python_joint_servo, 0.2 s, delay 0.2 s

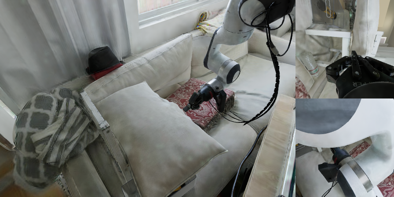R joints -7 64 -21 -110 91 86 -83, 483 13 307, 29 93 -24, 9 22 97, 0. Camera 253 535 925, 49 -52 -69, -77 -64 -6
arm.servo_j([-0.131, 1.118, -0.359, -1.922, 1.587, 1.504, -1.446])
arm.gripper.move(0.000)

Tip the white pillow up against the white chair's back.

arm.servo_j([-0.183, 1.266, -0.285, -1.752, 1.612, 1.449, -1.446])
